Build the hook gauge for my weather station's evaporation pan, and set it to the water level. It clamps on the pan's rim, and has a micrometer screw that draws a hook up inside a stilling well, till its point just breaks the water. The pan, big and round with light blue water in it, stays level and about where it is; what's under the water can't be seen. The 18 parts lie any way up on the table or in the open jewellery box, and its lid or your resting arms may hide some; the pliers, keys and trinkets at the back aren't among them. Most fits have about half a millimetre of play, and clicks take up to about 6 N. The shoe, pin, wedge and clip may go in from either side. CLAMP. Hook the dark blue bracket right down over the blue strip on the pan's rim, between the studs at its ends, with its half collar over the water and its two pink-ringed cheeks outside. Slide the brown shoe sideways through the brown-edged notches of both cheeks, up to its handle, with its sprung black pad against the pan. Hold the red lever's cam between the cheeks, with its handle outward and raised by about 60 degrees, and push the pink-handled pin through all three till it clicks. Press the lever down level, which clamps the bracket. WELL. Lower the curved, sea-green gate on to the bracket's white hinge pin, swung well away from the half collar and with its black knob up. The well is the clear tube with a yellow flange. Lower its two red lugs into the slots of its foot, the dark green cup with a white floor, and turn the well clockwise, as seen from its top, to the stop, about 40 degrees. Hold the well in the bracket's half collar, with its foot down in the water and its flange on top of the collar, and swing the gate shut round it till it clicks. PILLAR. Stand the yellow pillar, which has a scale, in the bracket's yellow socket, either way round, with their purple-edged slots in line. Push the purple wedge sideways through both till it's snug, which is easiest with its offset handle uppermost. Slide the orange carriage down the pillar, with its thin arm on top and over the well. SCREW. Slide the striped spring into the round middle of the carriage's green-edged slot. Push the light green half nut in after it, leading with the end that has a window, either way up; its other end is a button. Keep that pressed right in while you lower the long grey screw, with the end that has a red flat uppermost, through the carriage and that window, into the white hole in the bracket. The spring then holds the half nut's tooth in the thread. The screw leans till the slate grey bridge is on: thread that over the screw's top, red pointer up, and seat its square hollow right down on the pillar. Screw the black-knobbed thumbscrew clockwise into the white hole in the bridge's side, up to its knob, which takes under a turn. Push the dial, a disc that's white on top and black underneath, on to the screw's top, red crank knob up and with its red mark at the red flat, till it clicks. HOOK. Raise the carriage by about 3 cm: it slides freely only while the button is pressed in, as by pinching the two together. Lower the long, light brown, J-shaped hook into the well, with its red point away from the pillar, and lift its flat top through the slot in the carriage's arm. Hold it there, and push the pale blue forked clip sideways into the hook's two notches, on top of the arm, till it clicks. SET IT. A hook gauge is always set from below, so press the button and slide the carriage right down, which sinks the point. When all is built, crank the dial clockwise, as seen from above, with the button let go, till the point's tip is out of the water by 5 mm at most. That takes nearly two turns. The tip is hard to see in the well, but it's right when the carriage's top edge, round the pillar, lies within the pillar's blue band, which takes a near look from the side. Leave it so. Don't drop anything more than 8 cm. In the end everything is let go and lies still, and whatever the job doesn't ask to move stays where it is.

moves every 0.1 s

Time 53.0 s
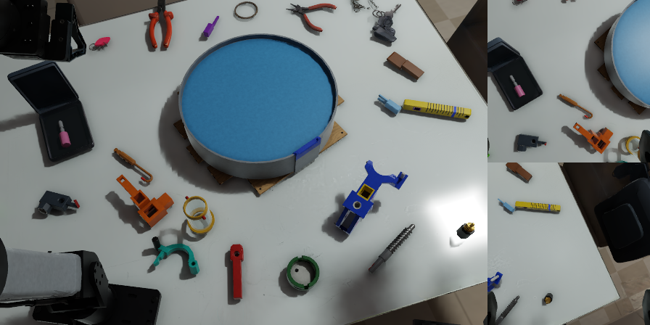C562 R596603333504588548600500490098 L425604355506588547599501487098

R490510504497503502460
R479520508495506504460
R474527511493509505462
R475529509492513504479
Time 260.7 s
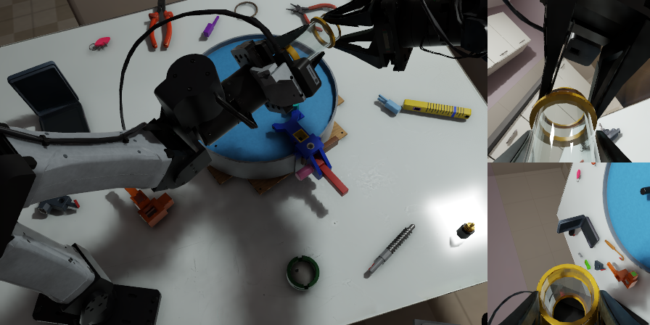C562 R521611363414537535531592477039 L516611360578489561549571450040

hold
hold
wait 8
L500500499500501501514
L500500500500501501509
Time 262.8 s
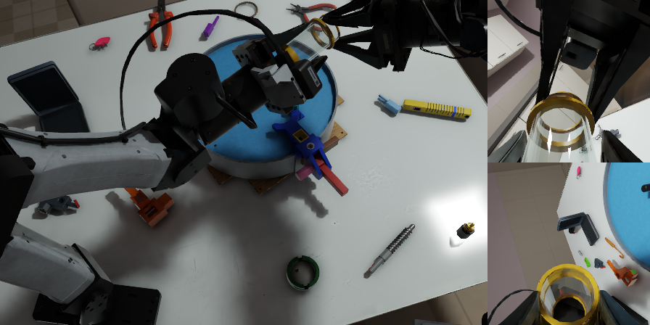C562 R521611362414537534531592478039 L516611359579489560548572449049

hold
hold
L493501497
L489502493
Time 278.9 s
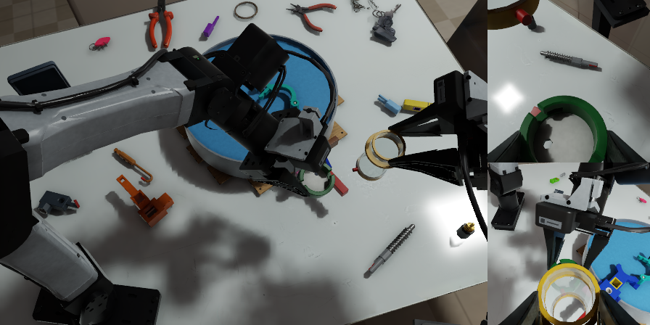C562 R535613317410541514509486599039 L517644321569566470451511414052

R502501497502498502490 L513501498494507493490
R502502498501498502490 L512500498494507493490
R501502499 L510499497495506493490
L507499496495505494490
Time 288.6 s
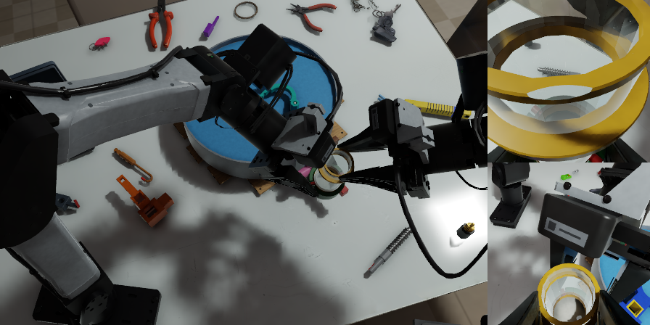C562 R522625318409541507500484599039 L520644321571559462446510416052

hold
hold
R499502501499502499490
R497504502
R498506502499502498490
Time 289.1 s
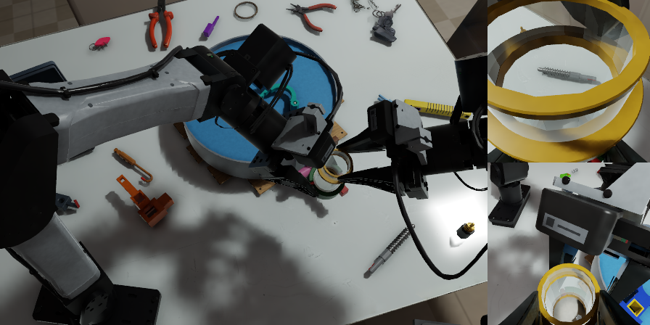C562 R522626318409541507501484599039 L520644321571559462446510416052

R499507502
R500507502
R501508503499502499490
R501507503
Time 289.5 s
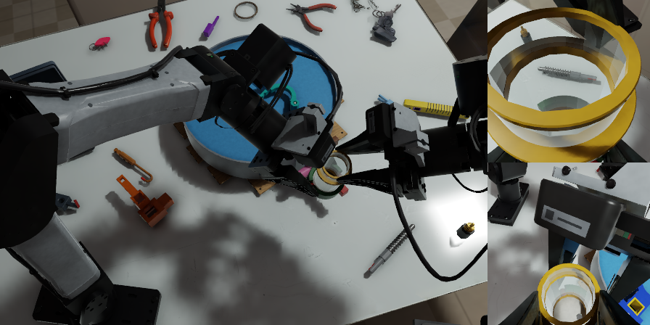C562 R521627319409541508501484599039 L520644321571560462447510416052

R501506502498502498490
R501505502498502498490
R501505502498502498490
R501505502498502498490
R501505502498502498490
R501505502498502498490
R501505502498502498490
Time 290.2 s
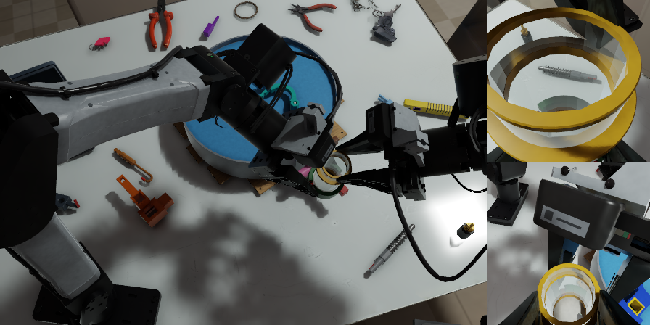C562 R521627319409541508501484599039 L520644321571560462447510416052

R501505502
R501504501
R501504501
R501504501
R501503501
R501503501
R501503501
R501503501
R501503501
R501502501
R501502501
R500502501
R500502501
R501502501
R500503500501500498490
R498503499503499497490
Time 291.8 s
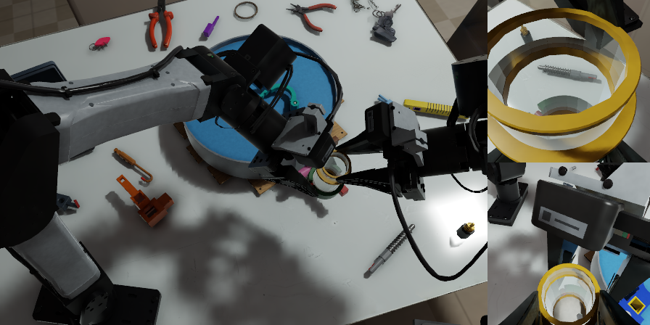C562 R521627319409542508502485599039 L520645321570560462447510416052

R501503499503500500490
R504503499503501503490 L500497499
R505503501499499503490 L501497499
R504502502495497503490 L501496498
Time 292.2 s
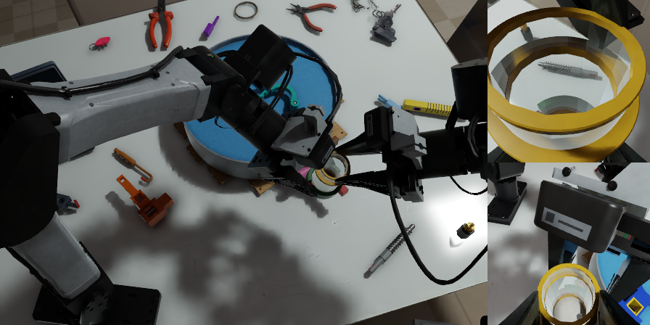C562 R521628319409541508501483599039 L520645321570561463447510416052

R501499502496498501490 L501496498
R497498500499500498490 L501497499
R497499499 L501496499
R500500500501502498490 L501496498
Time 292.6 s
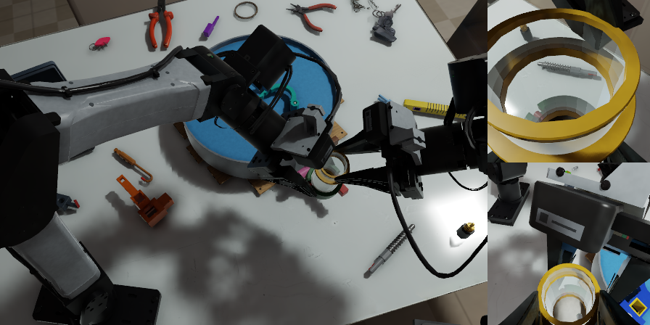C562 R521628319409542507501485599039 L519646321570561463447510416052

R503500500502501501490 L502496498
R504501500 L502496498
R503502499 L501496499
R502502499 L501497499
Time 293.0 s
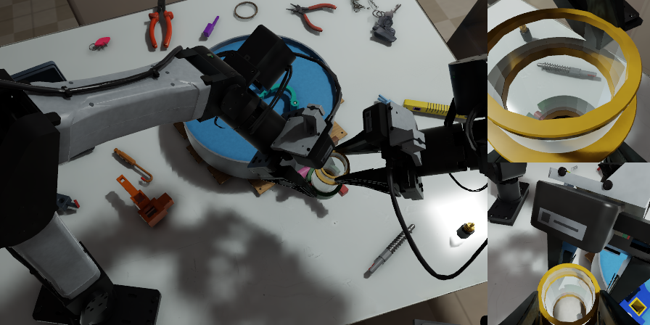C562 R521628319409542507501485599039 L519645321570561462447510416052

R502502499 L501497499
R502502499 L501497499
R502502499 L501497499
R502502499 L501497499
R502502499 L501497499
R502502499 L501497500
R502502499 L501497500
R502503499 L501498500
R502503499 L501498500
R502503499
R502503498
R502503498
R502503498
R502503499
R501503497499507501490
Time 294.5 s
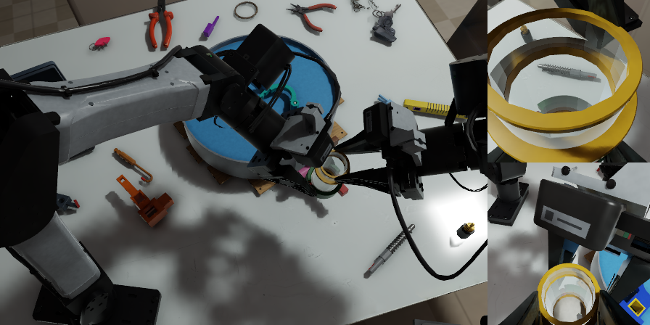C562 R521627319409541508502484599039 L519645322571560462447510416052

R500503496498515503490
R501503497496521503490
R501504497492523503490
R501504499491524504490 L500500499498498502490
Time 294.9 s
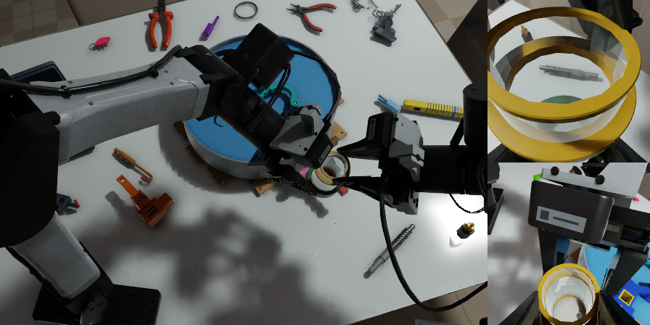C562 R521627318411538527522482596039 L520645322571559462445512417052

R501504499491525504490 L500500500498497502490
R501505499492524505490 L500500500499498502490
R501503499494524505490 L499501500499498503490
R500503499494523505490 L499501501500498503490
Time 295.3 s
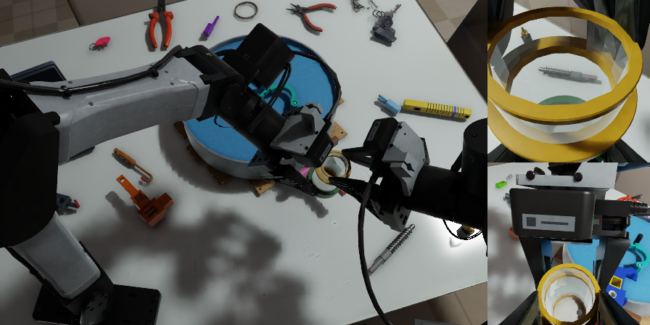C562 R521627318418535546544487589039 L520644321571559462446511417052

R500503499495523505490
R501503499495523505490 L499501501
R501504499496523505490 L499501501
R501504499496522505490 L500501501
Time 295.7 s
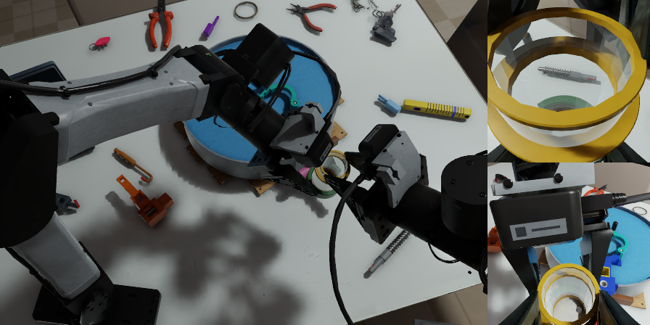C562 R521627318433534566567491573039 L520644321571559461446510417052

R501504499496522505490 L500501502
R503504502495517506490 L500501504
R504504504495512506490 L499502507501497502490
R503505504495508505490 L499502508502496502490
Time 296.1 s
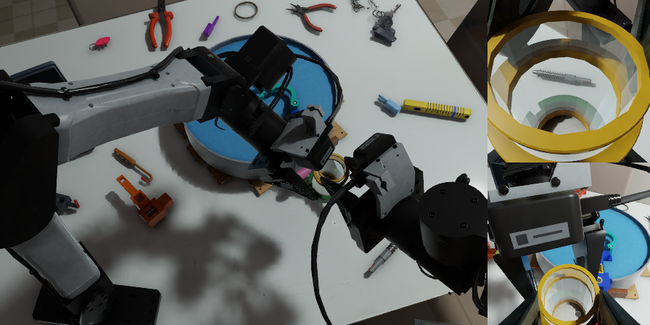C562 R520627317441533574576492564039 L520644319570558460445509417052

R502505503495505504490 L500502507502497501490
R501505502495503503490 L499502506503498501490
R501505501495502503490 L499502505503499501490
R500505501496502503490 L499502504503499501490
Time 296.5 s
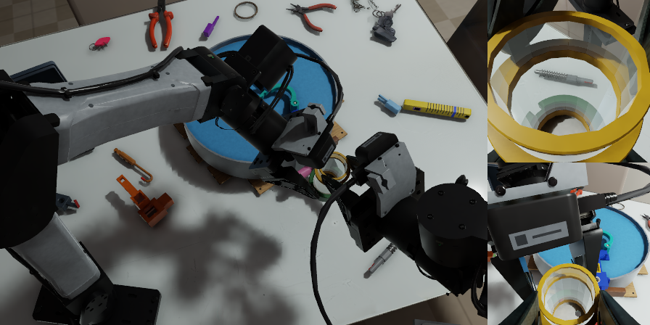C562 R520627317443532575578493562039 L520644320571558460446508416052

R500505501496501503490 L499502504503500501490
R500504501496501502490 L499502504
R500504500496501502490 L499501503
R500503500497501502490 L499501503
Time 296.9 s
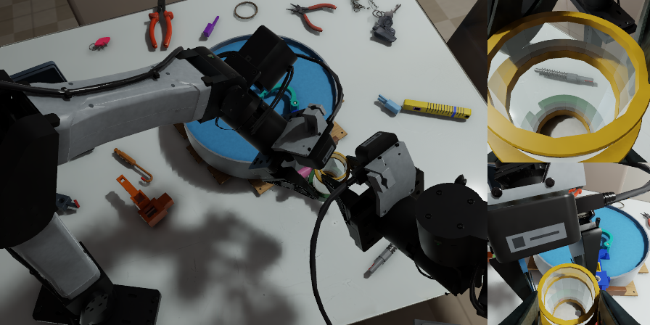C562 R520627317443533575578494562039 L520644320570559461446509416052

R500502500497501503490 L499501503
R500502500497500502490 L499501503
R500502500 L500500503
L500500503
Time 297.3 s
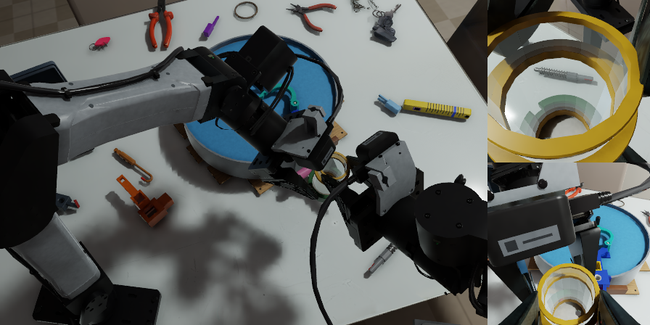C562 R521627317443533575579496561039 L520645320570560461445509417052

L500500503
L500499503
L500499503
L500499503
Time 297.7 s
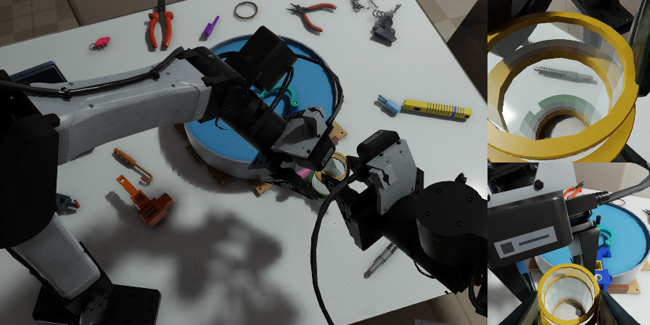C562 R521627318443533575579497561039 L520645320570560461445509417052

L501499503
L501499503501499500514
L501499503500499500514
R497498498 L499502500500500500510
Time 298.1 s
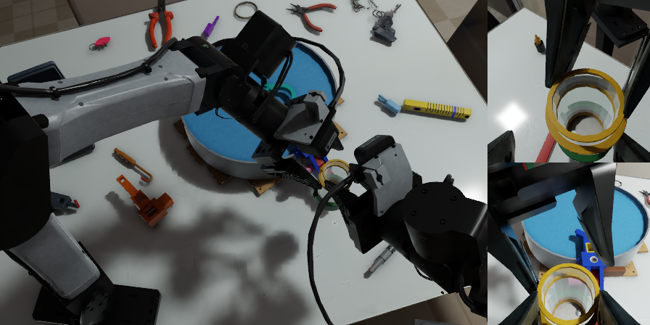C562 R522633318448541575582498558039 L521639324574558466449515415065

R493481499506496503490 L494519490497502504500
R492481496507494503490 L495522488496503505500
R492481497507494503490 L494521488496503505500
R494483497506495502490 L494521488496503505500
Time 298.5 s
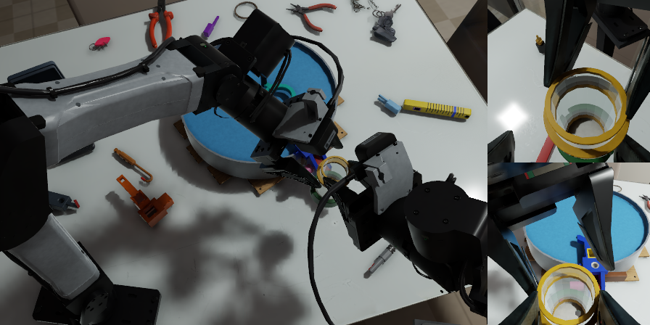C562 R522631318446538575581499559039 L521640323574558465449514415065

R496489498504496500490 L494520491497502504500
R498492499503498500490 L496516494498502504500
R499493500 L498511496499502502500
R499494501 L500507497
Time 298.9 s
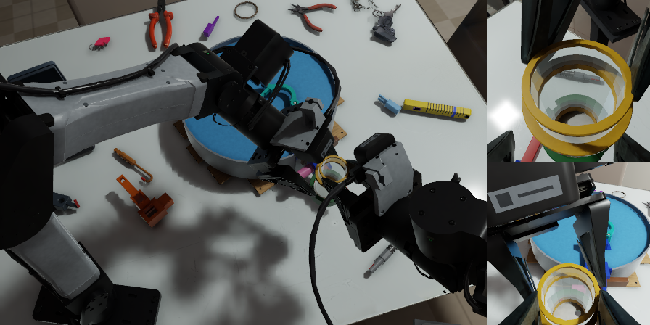C562 R521630318444536574579496561039 L520643322572559463448511415065

R499495501 L500504498
R500496500 L500502498
R500497500
R500497500
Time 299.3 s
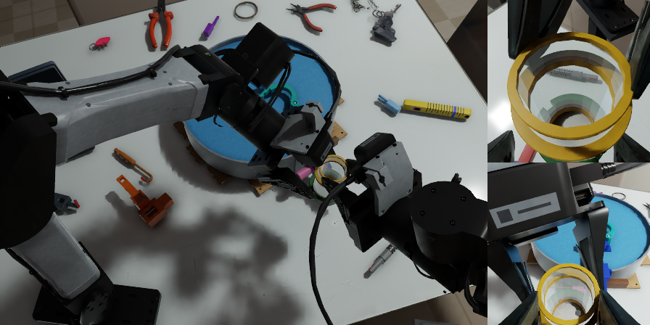C562 R521630318444536574579496561039 L520644321571559463447511416065

R500497501
R500497501
R500498501
hold
L490492506
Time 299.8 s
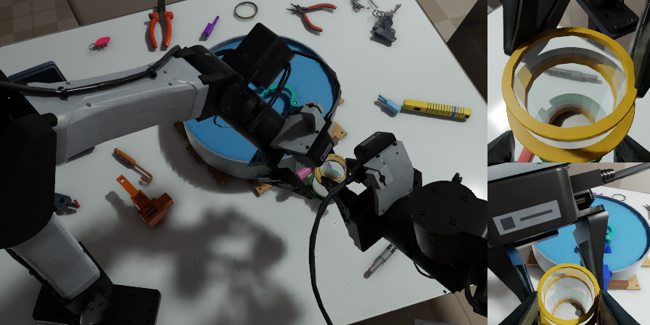C562 R521629318444536575579497561039 L519644321571560462447509416065

L481484511
L476474517
L477463526506500495500
L488465523509501492500
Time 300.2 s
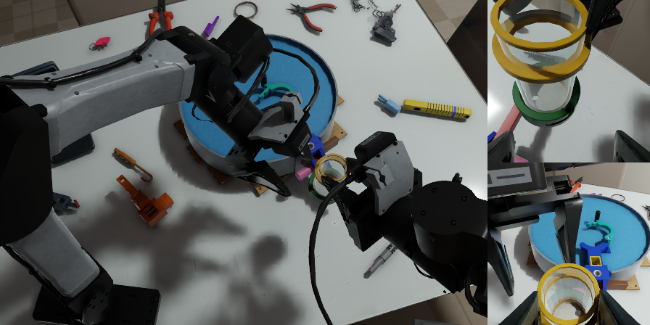C562 R521629318444535575579496561039 L510642323567561458447501415065

L498472517510501491500
L502479510508501493500
L501481508506500495500
L501480509505499495500
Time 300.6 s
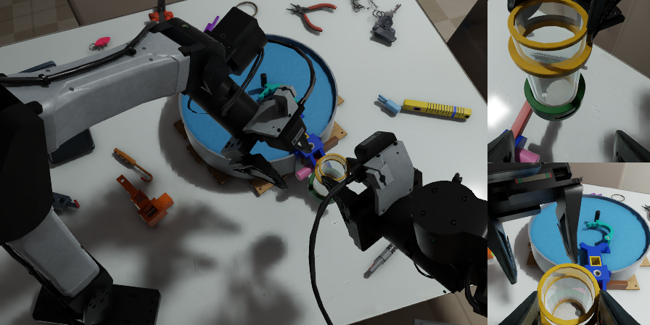C562 R521629318444535575579496561039 L510641324568561459445505417065

L502480509505499495500
L501483507504499496500
L500489504503499497500
L500496502
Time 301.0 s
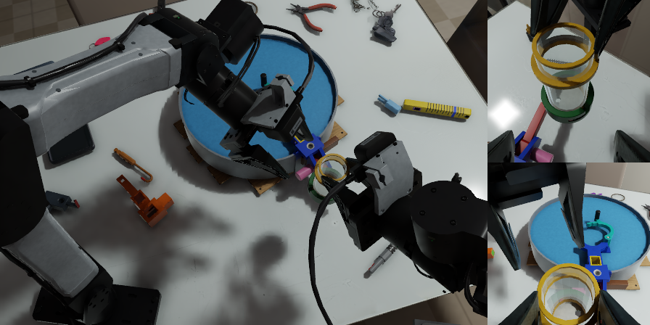C562 R521629318444536575579497561039 L510636326571560462446511416065

hold
hold
hold
L496505514498496501500
L492509528497493501500
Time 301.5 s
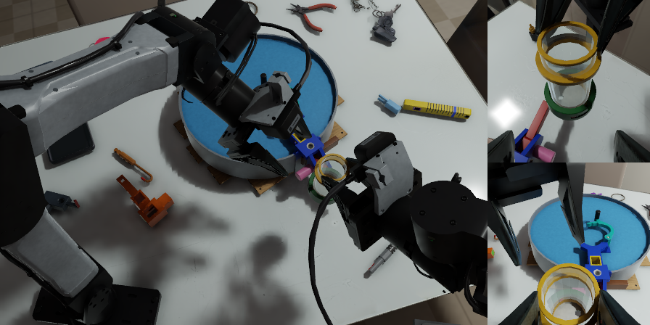C562 R521629318444536575579497561039 L509636328572559464448511415065

L491512536497492501500
R495495513499500499490 L489518537496492501500
R490490526498501498490 L488520536495492501500
R487487533497500498490 L487519535496493500500
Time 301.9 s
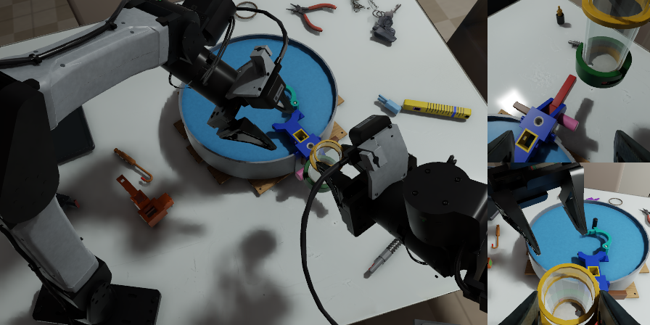C562 R518626323446536576581497559039 L505639341576558471459508409065

R487493534497498497490 L487518534496493500500
R486495535497497498490 L485519534496493500500
R485495534498496498490 L484519533496493500500
R484499535498496498490 L482520533496492499500
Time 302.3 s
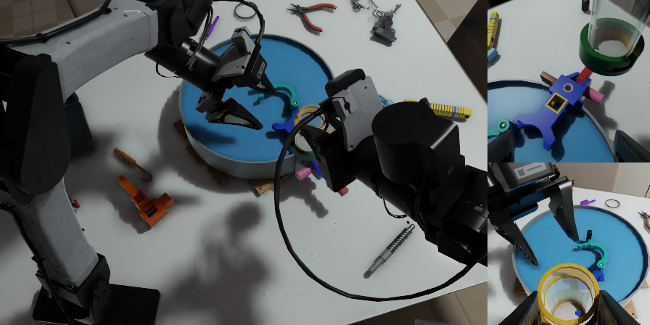C562 R514624336447540575581498558039 L499643353579557477468506405065

R484502536498496498490 L481520531496492499500
R485503535498497498490 L481520531496493499500
R486506535498497498490 L480521530496493499500
R486508536498497499490 L478522529496493499500
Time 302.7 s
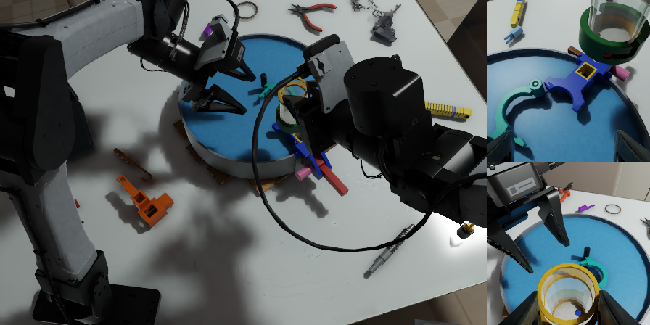C562 R508625349448542574582499558039 L491647364581556484479504402065

R486509536498497499490 L477522527496493499500
R485513534498497498490 L486517518497496499500
R486514531499497499490 L495512508
R487514527500497499490 L502509502
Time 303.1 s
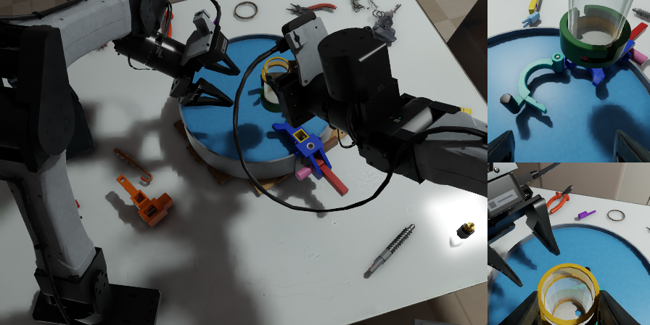C562 R502628361447543574581500558039 L486650369583555488484502401065

R491514522 L503508501
R495516514 L502509500
R499516508 L502509500
R501517504 L502508499
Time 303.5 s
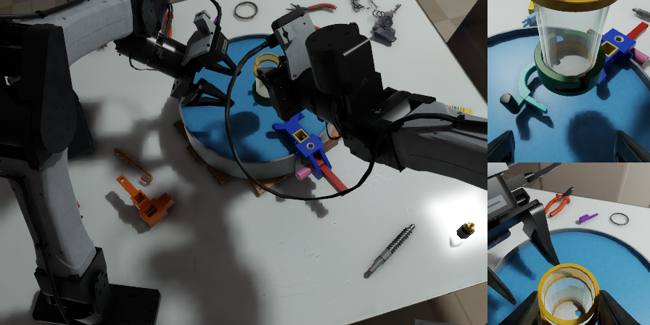C562 R499631365446541574581500559039 L486651370583554487484501401065

R503518502498499498490 L502505499
R504519501497499497490 L502502500
R505522500497499497490
R505522500498499497490
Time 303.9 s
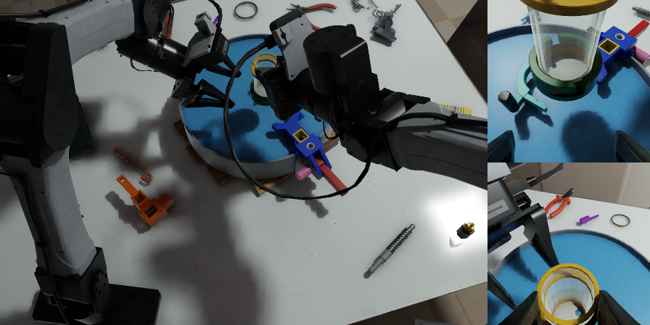C562 R499632366446541574581500559039 L486652370583554487484501401065

R505525499497499497490
R507528497496499496490
R507528496496499496490
R508525496496499496490
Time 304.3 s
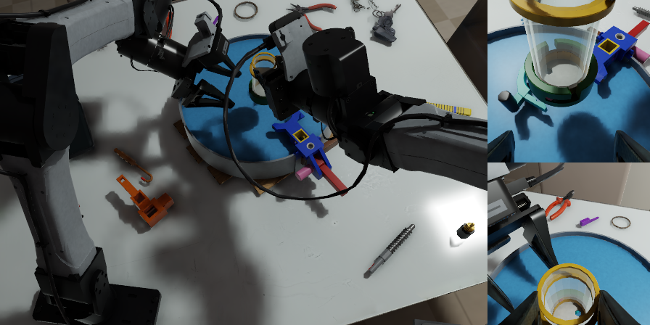C562 R498632367446539574581500559039 L486652370583554487484501401065

R508523496496499496490
R508523496496499496490
R508522496496499496490
R506518497497499496490
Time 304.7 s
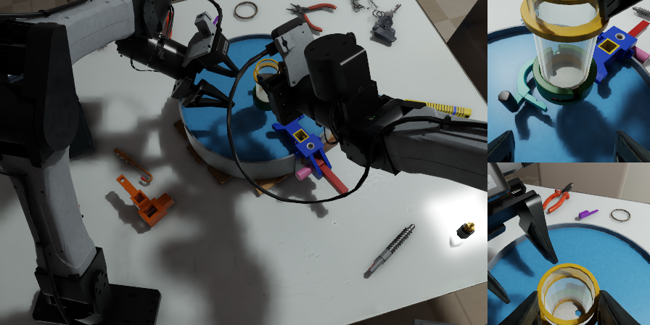C562 R500636366447542573581499559039 L486652370583554487484501401065

R503510498498499498490
R501505498
R501503499
R501502499
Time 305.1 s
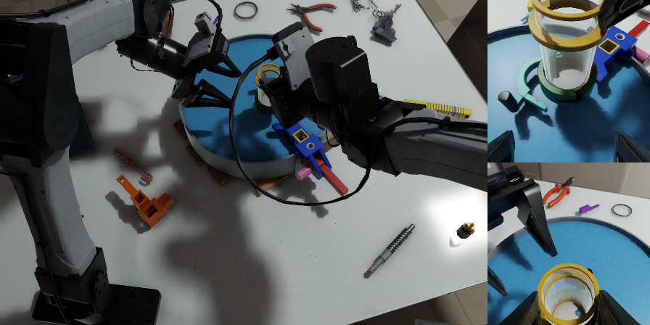C562 R500638366446543573580499560039 L486652370583554487484501401065

hold
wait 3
R500510500
R500521500
R499530500
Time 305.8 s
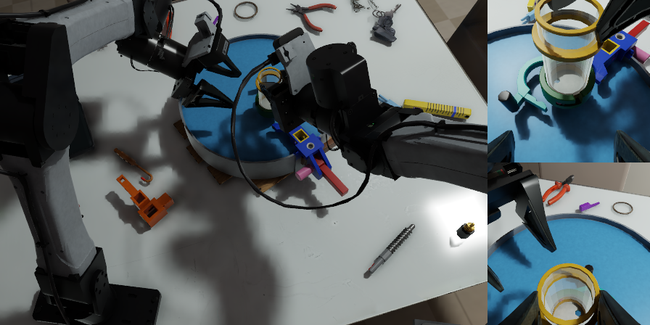C562 R500642366446543573580499560039 L486652370583554487484501401065

R500534500
R500522500
R500517499
R499513500
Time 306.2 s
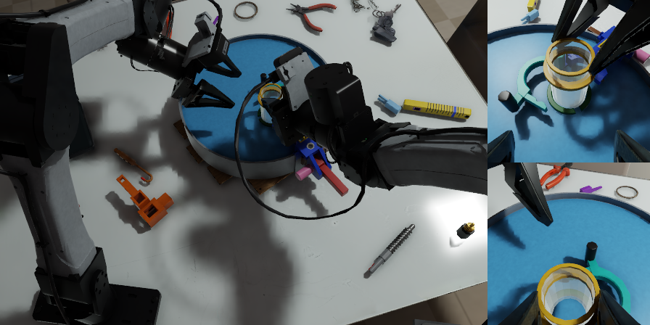C562 R501650365447545572580499560039 L486652370583554487484501401065

R499515500
R500513499
R503508497
R504501497
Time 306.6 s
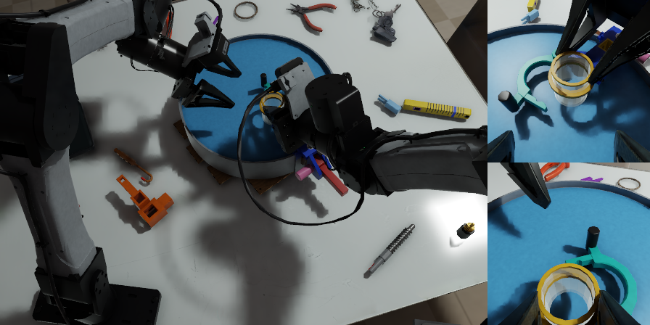C562 R501655364447545572580499560039 L486652370583554487484501401065

R505500496
R504498497
R504495497
R504492497503499502490
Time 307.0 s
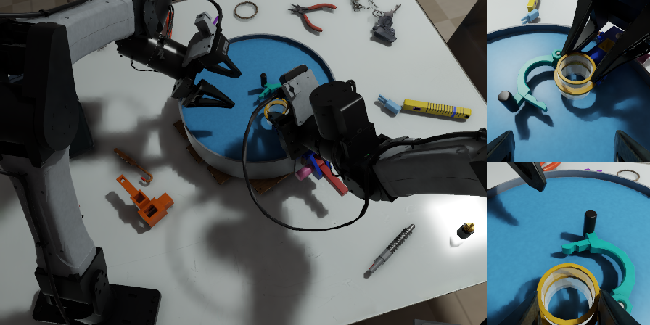C562 R503658363447546572580499559039 L486652370583554487484501401065

R504492495
R503492495
R502492496
R501493497
